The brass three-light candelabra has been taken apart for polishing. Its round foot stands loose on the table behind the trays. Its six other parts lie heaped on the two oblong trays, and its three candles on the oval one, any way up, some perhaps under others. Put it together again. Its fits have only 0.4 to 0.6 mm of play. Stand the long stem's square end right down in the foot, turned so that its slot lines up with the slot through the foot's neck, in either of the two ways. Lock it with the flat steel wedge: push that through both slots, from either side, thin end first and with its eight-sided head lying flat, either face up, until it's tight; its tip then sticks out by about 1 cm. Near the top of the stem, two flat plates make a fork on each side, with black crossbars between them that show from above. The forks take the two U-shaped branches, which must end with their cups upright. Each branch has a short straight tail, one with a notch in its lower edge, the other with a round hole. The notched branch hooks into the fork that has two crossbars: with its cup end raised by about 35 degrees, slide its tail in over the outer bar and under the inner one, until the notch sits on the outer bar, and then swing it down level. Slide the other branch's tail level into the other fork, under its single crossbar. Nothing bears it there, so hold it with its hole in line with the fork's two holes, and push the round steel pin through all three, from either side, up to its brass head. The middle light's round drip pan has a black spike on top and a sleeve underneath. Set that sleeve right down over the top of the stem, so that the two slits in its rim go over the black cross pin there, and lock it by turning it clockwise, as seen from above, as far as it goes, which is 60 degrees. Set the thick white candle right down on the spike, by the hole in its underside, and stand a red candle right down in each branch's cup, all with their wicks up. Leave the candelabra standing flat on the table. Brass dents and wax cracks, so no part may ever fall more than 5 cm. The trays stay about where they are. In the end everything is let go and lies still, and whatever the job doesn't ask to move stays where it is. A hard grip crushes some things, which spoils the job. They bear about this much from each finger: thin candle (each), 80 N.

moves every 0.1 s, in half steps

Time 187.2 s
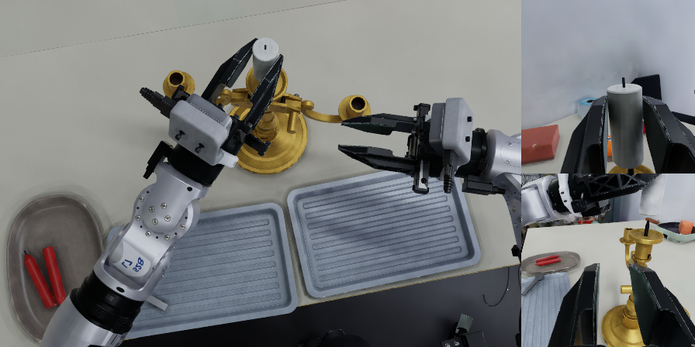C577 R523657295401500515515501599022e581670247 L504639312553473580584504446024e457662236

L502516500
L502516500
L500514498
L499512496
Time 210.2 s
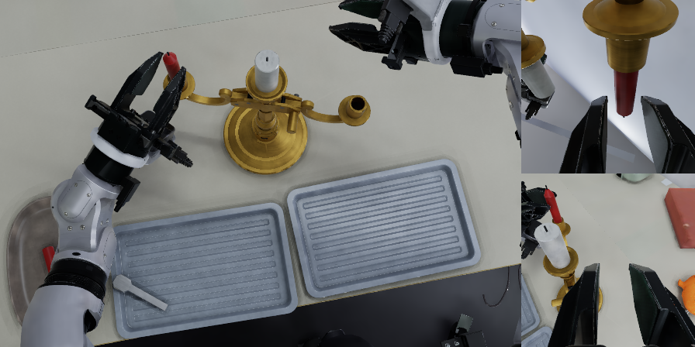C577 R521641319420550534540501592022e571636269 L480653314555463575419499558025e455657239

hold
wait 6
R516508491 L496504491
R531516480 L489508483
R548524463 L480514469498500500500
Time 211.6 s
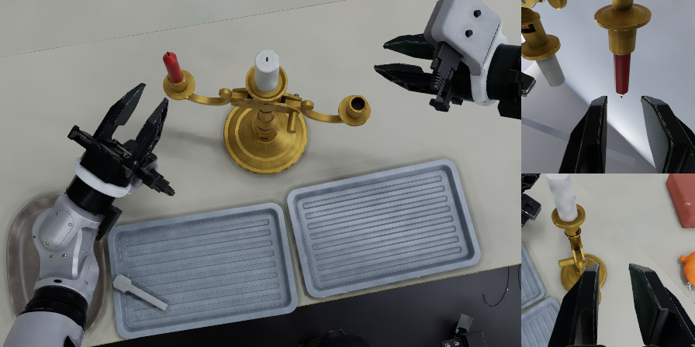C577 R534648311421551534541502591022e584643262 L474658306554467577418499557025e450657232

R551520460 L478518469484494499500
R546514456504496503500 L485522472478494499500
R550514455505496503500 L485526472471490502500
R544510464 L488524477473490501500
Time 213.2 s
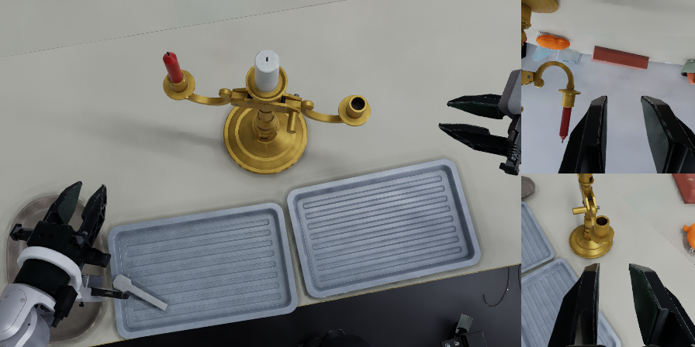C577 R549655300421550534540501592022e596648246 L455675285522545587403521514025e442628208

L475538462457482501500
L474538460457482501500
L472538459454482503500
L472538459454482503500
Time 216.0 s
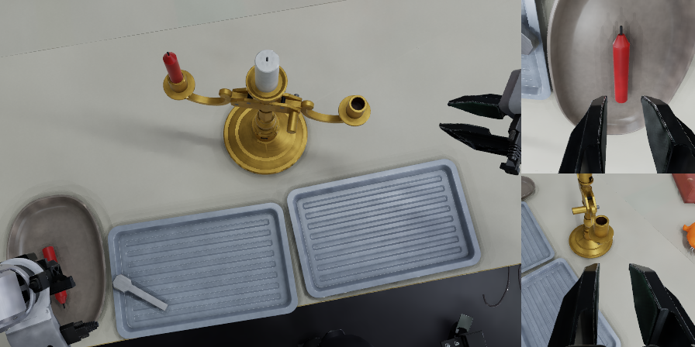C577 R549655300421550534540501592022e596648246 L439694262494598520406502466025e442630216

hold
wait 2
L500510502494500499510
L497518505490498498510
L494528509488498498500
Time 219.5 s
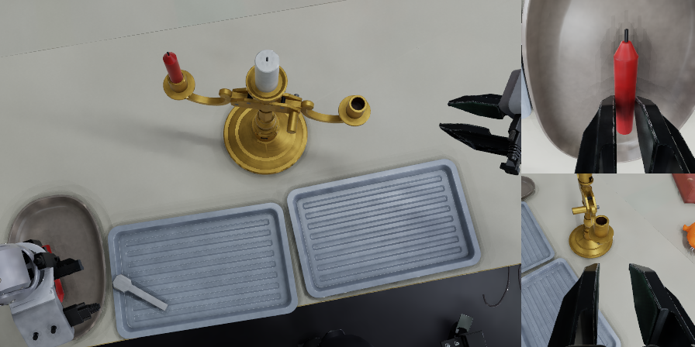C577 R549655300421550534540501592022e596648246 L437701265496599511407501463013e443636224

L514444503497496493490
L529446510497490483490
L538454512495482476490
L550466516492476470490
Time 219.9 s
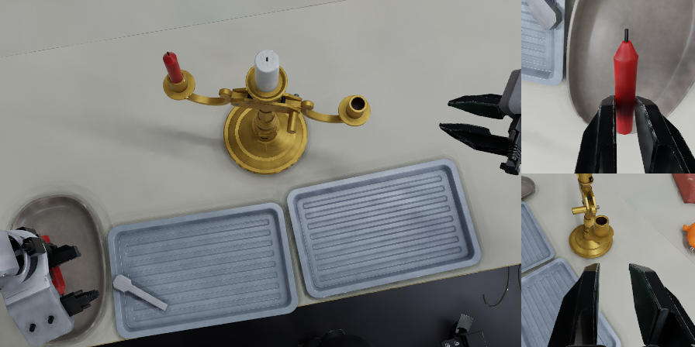C577 R549655300421550534540501592022e596648246 L442692267504599510410508457013e443633226

L560472518491472465490
L561476521489472463490
L561476521489470463490
L561478523489470463490
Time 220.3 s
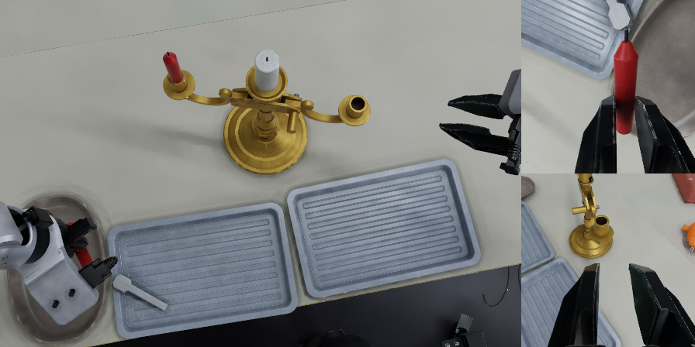C577 R549655300421550534540501592022e596648246 L451687271522597506421521443013e445632230

L560476525491468463490
L562476527491470463490
L562474527491470463490
L564474527492470462490
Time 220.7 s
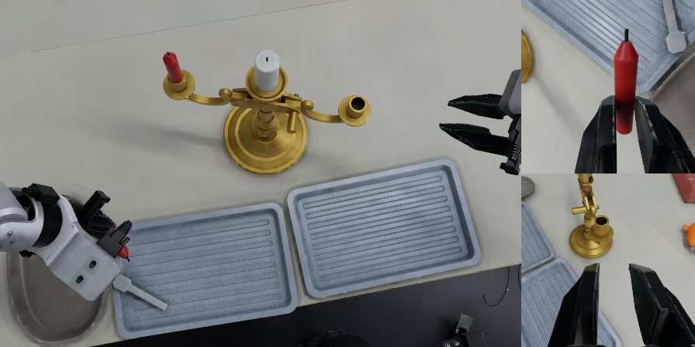C577 R549655300421550534540501592022e596648246 L461683275540592507438532428013e446632232

L564472527492470462490
L565470530491472463490
L565470530491472463490
L565470530491472463490
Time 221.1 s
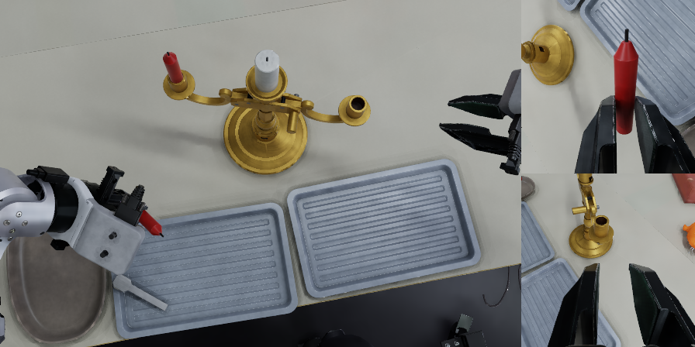C577 R549655300421550534540501592022e596648246 L471678279556582511459539417013e446632232

L563470529491470463490
L563468529494470462490e497508495
L563466529494470462490e497508495
L563462533496470462490
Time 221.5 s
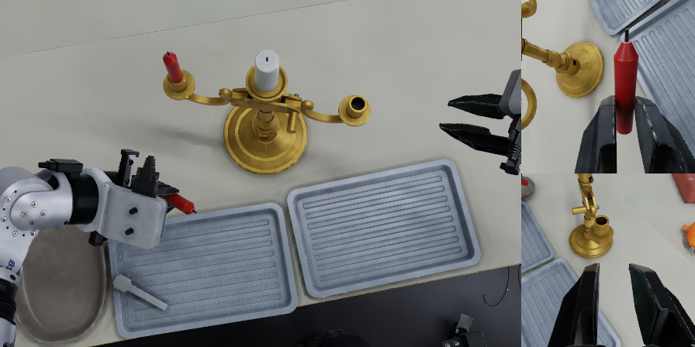C577 R549655300421550534540501592022e596648246 L479675283568572517480540410013e446633232

L564460536495472464490
L561464531493472464490
L563464531494472462490
L565462532494472462490
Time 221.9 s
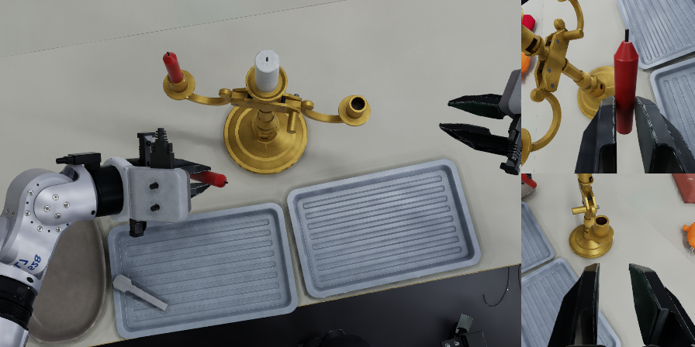C577 R549655300421550534540501592022e596648246 L490669289578556528507537407013e446633232

L563464531493470464490
L563464529493472464490
L563462529495472464490
L565462530496472462490
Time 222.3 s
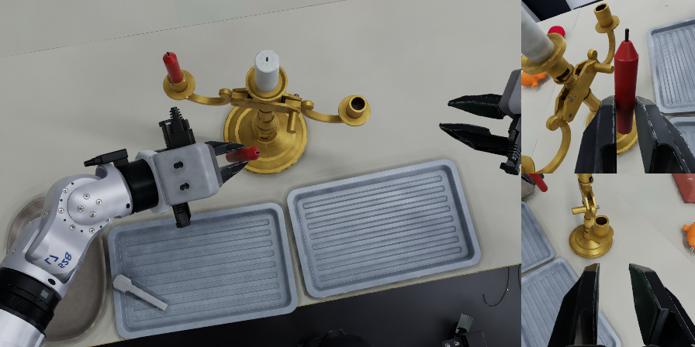C577 R549655300421550534540501592022e596648246 L499664294581541541530529409013e446633233

L563462529493472464490
L562464527494472462490
L560464527493472464490e510524520
L560462527493472464490
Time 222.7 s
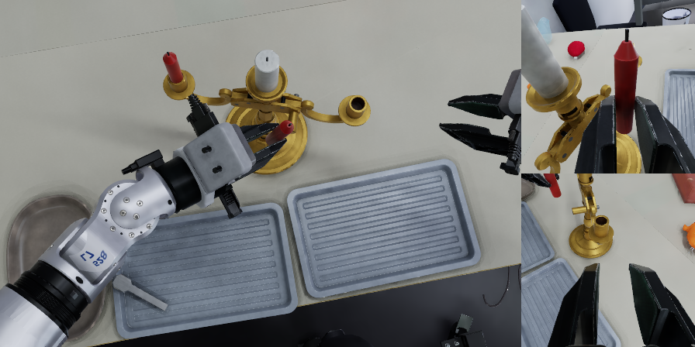C577 R549655300421550534540501592022e596648246 L509660298580527553551516415013e448636236

L561460529495474464490
L559456529495472464490
L558460526495472464490
L537470518497482475490
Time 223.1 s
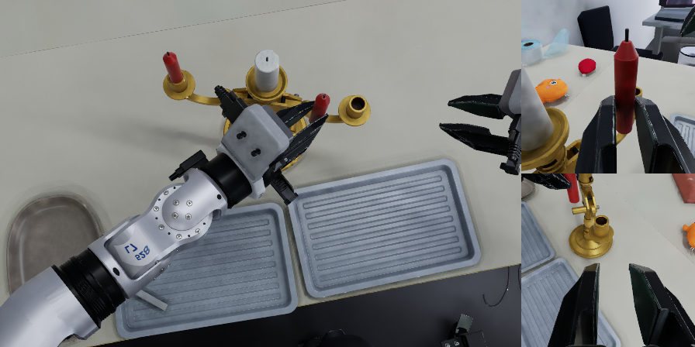C577 R549655300421550534540501592022e596648246 L519656303574515565566501425013e452640242

L532474515499484477490
L529472516501484478490
L536470514499484477490
L524474511499488484490
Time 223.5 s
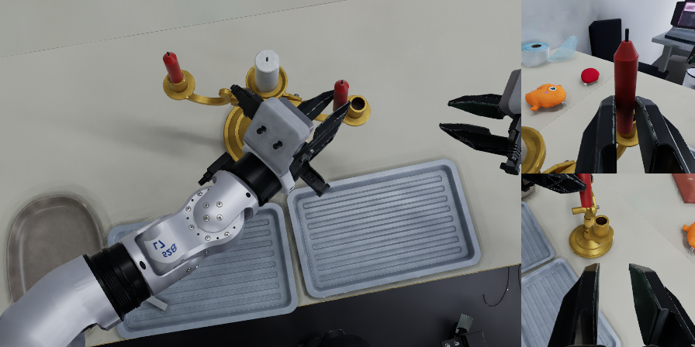C577 R549655300421550534540501592022e596648246 L523654306569509572572492432013e455643245

L520480510501490486490
L521482508503492486490
L521484508503492486490
L516484510502492488490
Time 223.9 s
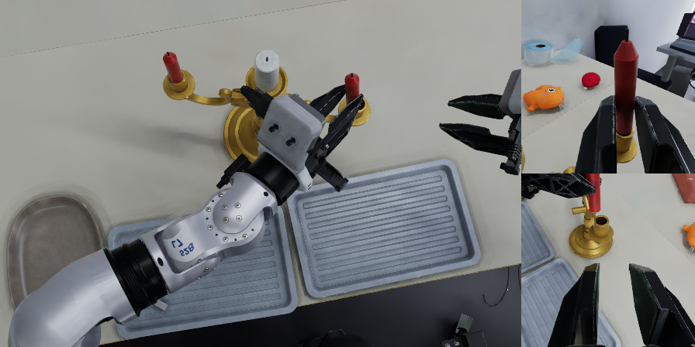C577 R549655300421550534540501592022e596648246 L526653307565506575575486436013e458645247

L515490507502494490490
L511496504502496490490
L507498504504496493490
L508492502505498495490
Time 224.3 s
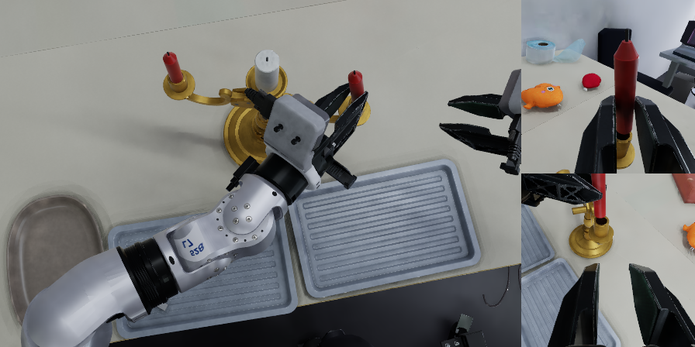C577 R549655300421550534540501592022e596648246 L527654308563504577577482438013e460647248

L506488499
L507490497
L507490497
L507490497
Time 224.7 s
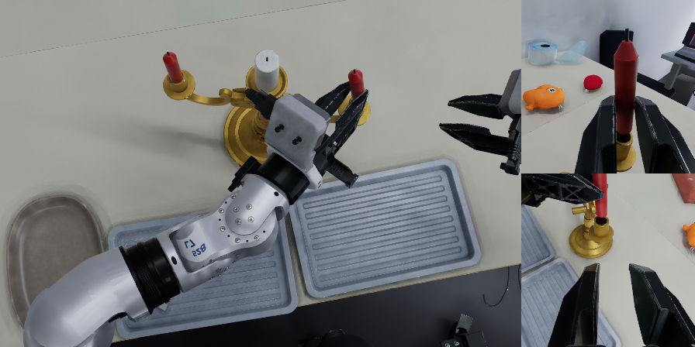C577 R549655300421550534540501592022e596648246 L527654308562504578577483439013e460647248

L505492497
L502492498
L502494498
L502496498
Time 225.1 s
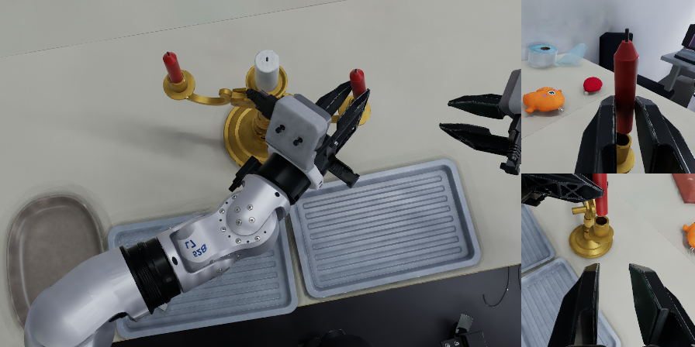C577 R549655300421550534540501592022e596648246 L528653308562503578577483439013e460647248

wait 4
L502506500498502500490
L502512500
L502512500
L502514502498502502490
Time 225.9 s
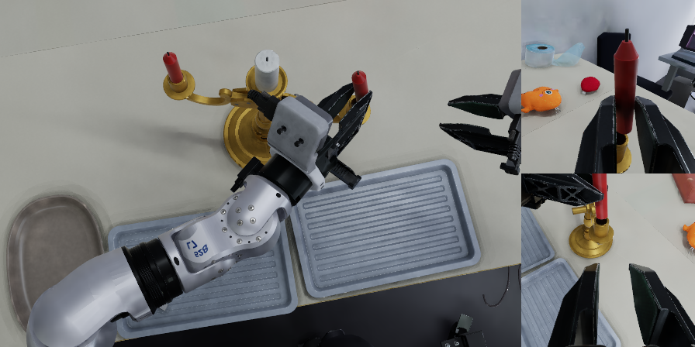C577 R549655300421550534540501592022e596648246 L528654308563502577576482438013e461648248

L502518500
L502516500
L500514500
L500512502
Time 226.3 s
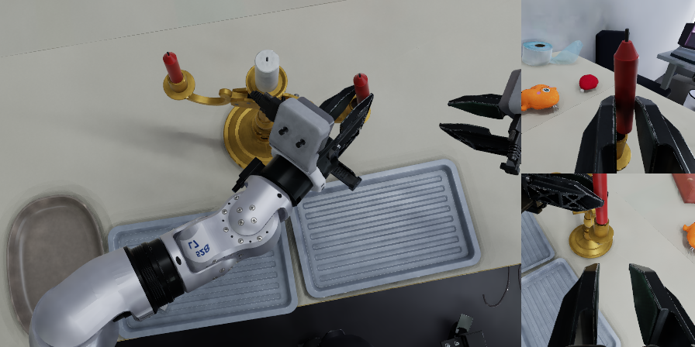C577 R549655300421550534540501592022e596648246 L529655308564503577576482437013e461649248

L498512502
L498512502
L498510502
L498508502
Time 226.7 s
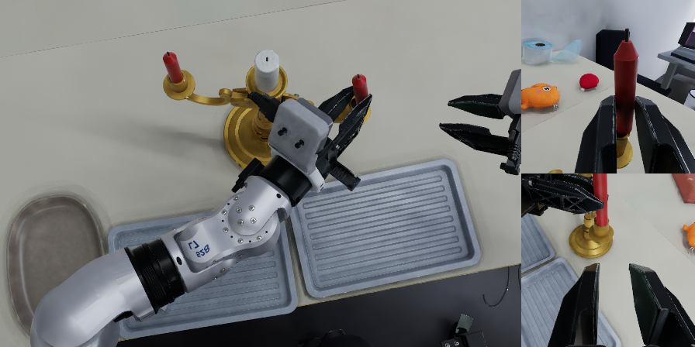C577 R549655300421550534540501592022e596648246 L529656308564503577576482438013e461649248

L496506501
L496508501
L494508501
L491508502
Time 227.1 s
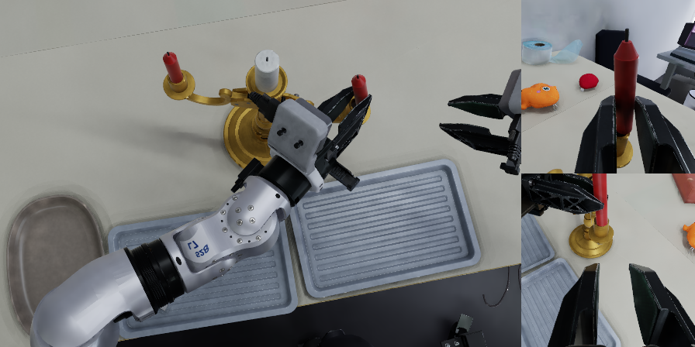C577 R549655300421550534540501592022e596648246 L528657308564503577576482437013e461649248

L489508502
L489508502
L491508502499500506490
L494508501498500508490
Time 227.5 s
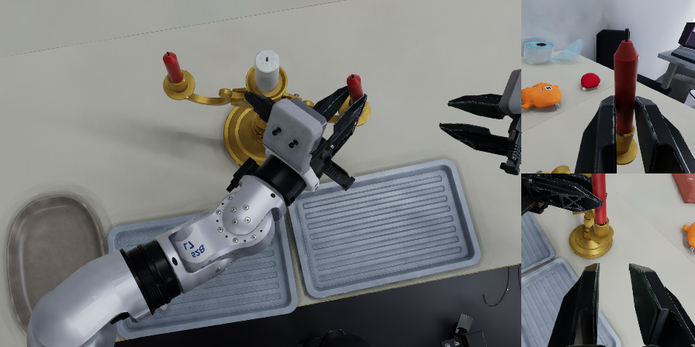C577 R549655300421550534540501592022e596648246 L527657308564503577576482437013e460649248

L500508500501500516490
L504508501501500525490
L508510500503500533490
L511512498504498538490
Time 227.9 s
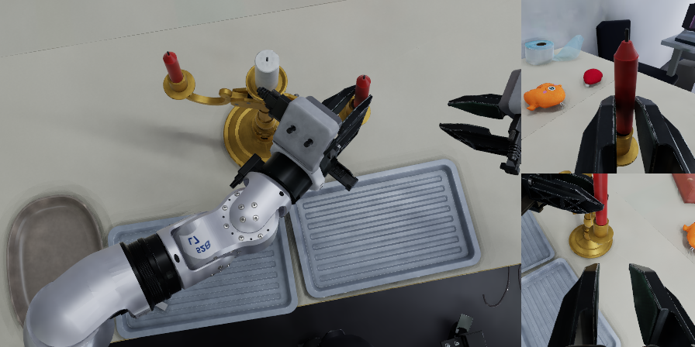C577 R549655300421550534540501592022e596648246 L529656308564510576577494436013e461646249

L504518499503498527490
L500524498499498514490
L498526500497500505490
L496528499495500505490
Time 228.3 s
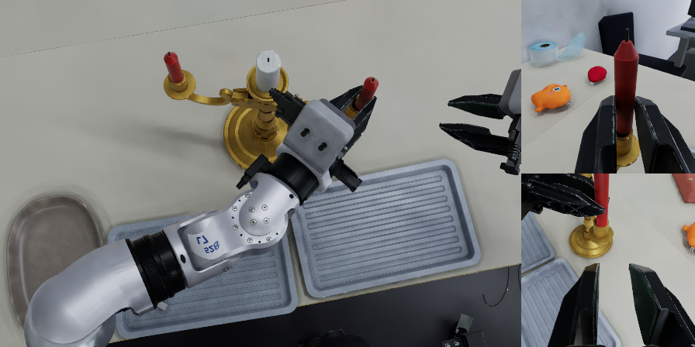C577 R549655300421550534540501592022e596648246 L530657308563512577577500436013e462644250

L496530501495500505490
L494530501494498507490
L494530501494498507490
L494530499494498507490
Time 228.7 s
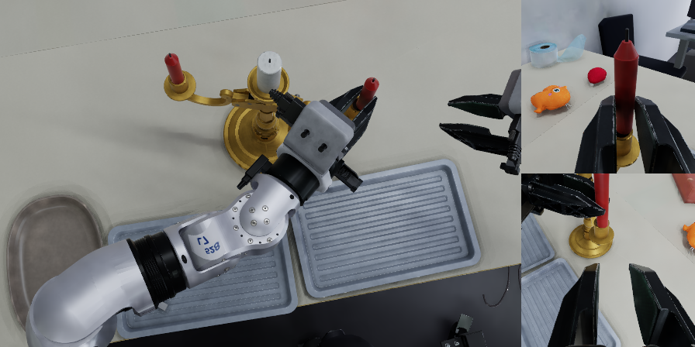C577 R549655300421550534540501592022e596648246 L530657308563511577577501436013e462644250

L494530499493498507490
L494530499493500507490
L494530501492500509490
L494528501493498507490
L494526501493498507490
L494526501494498507490
L496526499494500507490
L494526499493498507490
L496506499494498511490
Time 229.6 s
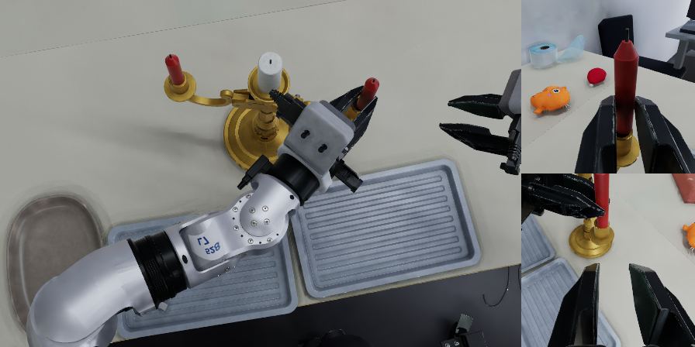C577 R549655300421550534540501592022e596648246 L530657308563511576577501436013e462644250

L498486500495496513490
L498488500496496511490
L498492502
L498492502
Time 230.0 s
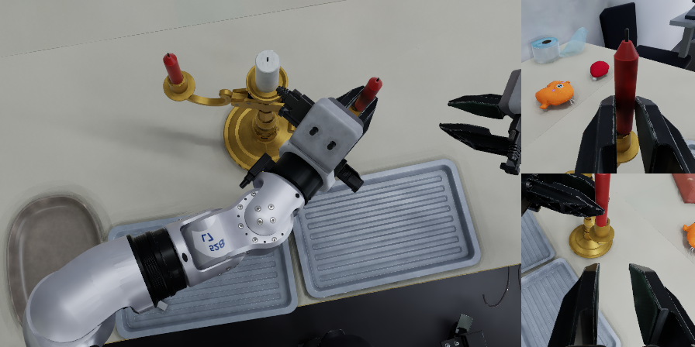C577 R549655300421550534540501592022e596648246 L530657307562517577577505437013e462642250

L498494502
L498494502
L498494502
L498494502
L500494502
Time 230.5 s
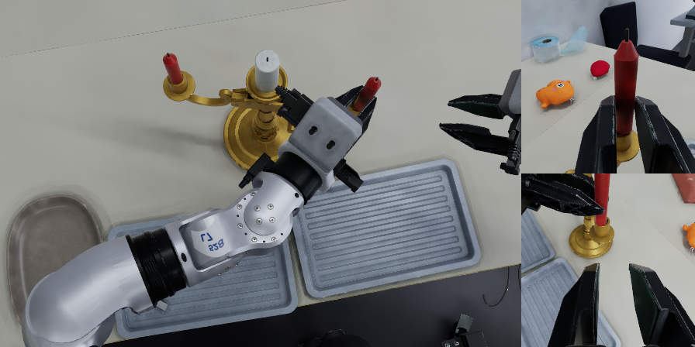C577 R549655300421550534540501592022e596648246 L530656307561517577578505437013e462641250

L500494502
L500496502
hold
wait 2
L498498502498500489490
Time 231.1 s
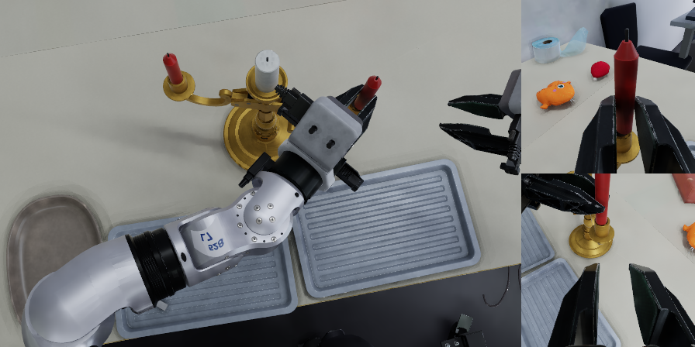C577 R549655300421550534540501592022e596648246 L530656308561517577578505437013e462641250

L498500502497500483490
L496500501495500473490
L495500503496498469490
L498498502496500469490
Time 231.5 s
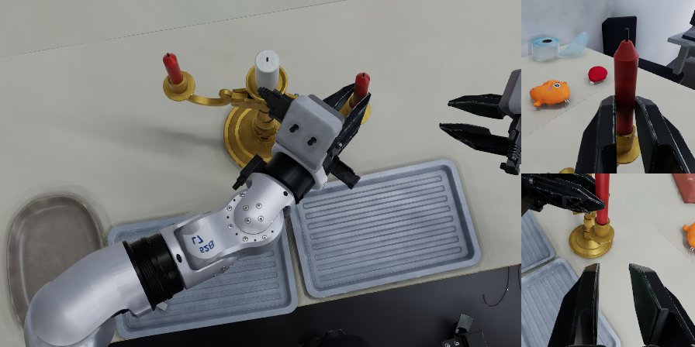C577 R549655300421550534540501592022e596648246 L528657308562510578579490439013e461646249

L500496500497502473490
L500498500499502484490
L502504498500500492490
L502506498
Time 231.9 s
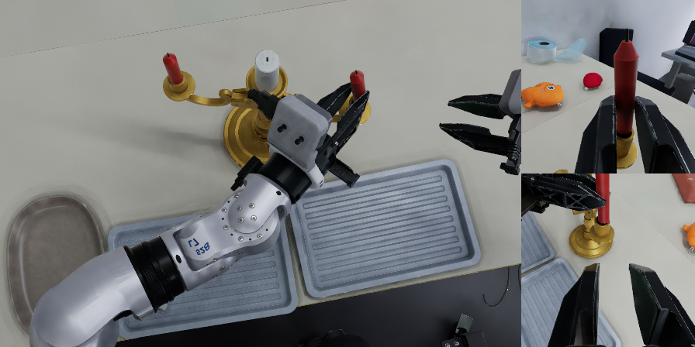C577 R549655300421550534540501592022e596648246 L528656309562504578577482439013e461649248

L503508496
L503508496
L503508496
L500508498
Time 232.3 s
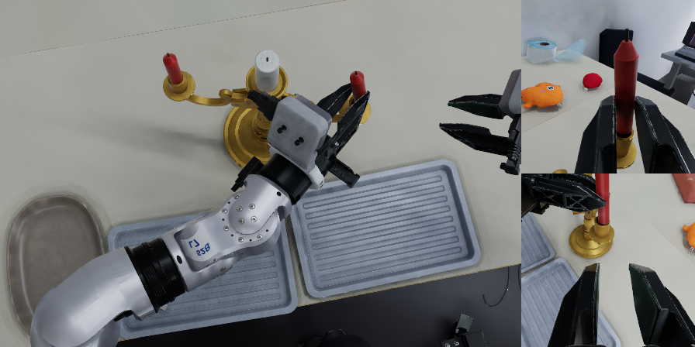C577 R549655300421550534540501592022e596648246 L528656309562504578577482439013e461649248

L498508498
L496508497
L496508497
L495508497
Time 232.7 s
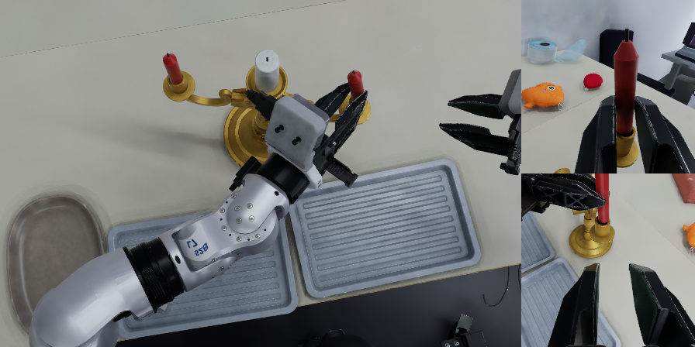C577 R549655300421550534540501592022e596648246 L527656309562503578577482439013e461649248

L495510497
L494510499501502504490
L496510497500502508490
L500512498500500518490
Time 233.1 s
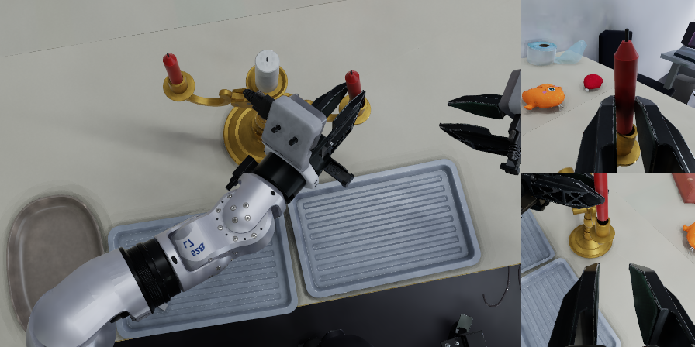C577 R549655300421550534540501592022e596648246 L527656309563504578577484438013e460648248

L505514497501498527490
L516514493503500533490
L516514493503500537490
L511520494503502527490
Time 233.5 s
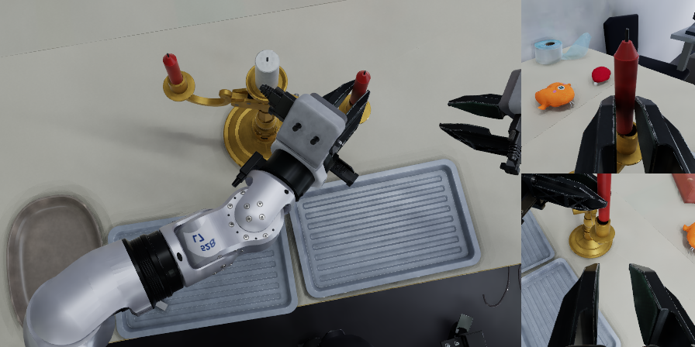C577 R549655300421550534540501592022e596648246 L528656309561512578579499439013e461644249

L507526493499502514490
L503526495
L503528496
L501530496497500505490
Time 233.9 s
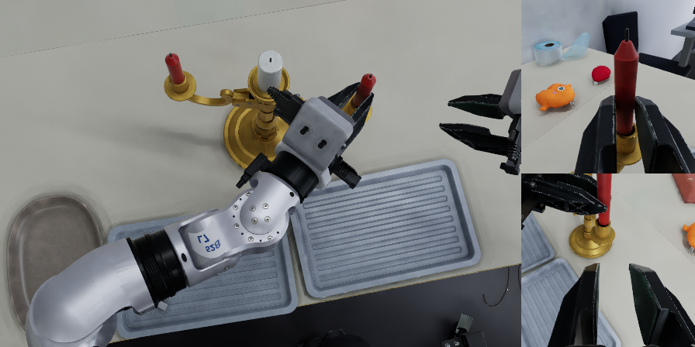C577 R549655300421550534540501592022e596648246 L529657309561512578579501438013e462644250

L501530496495502505490
L499528496495500505490
L501512496
L500510498
